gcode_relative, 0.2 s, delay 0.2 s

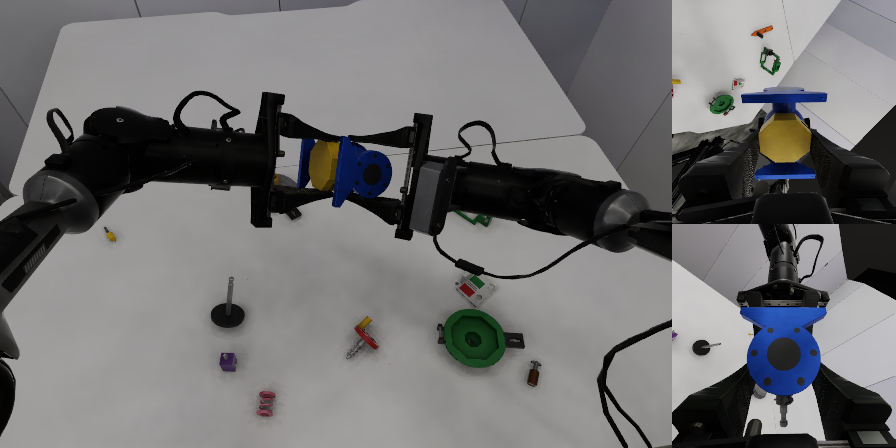R 401 -20 280, 40 91 -9, 62 -20 76, 60. L 398 17 292, 19 -91 -38, 61 -19 77, 56. Camera 14 44 688, 60 -6 -80, -10 -99 0

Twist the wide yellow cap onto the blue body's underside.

T1 G91 G1 X0.3 Y-0.2 Z0.0 A0.0 B0.0 C0.0 S19.2
T2 G91 G1 X-0.7 Y-0.1 Z-0.7 A1.2 B-5.1 C-2.2 S14.7
